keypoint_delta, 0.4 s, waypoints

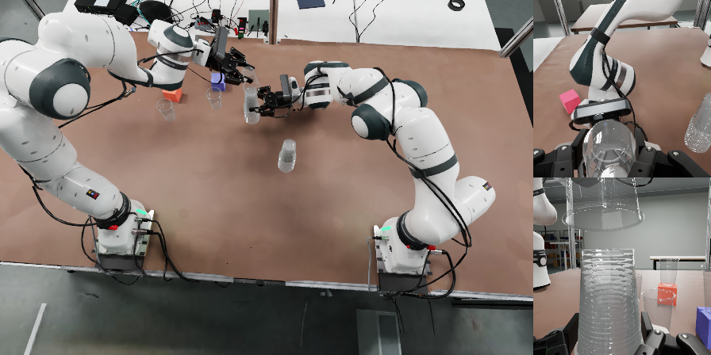R -60 1013 776, -99 0 -13, -13 0 99, 66. L -48 837 769, 86 50 -4, -9 8 -99, 54. Camera 1124, 1 92 39, 100 -1 0

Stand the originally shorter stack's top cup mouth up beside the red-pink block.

R501501498498499506500500497 L497491496500502505500501496
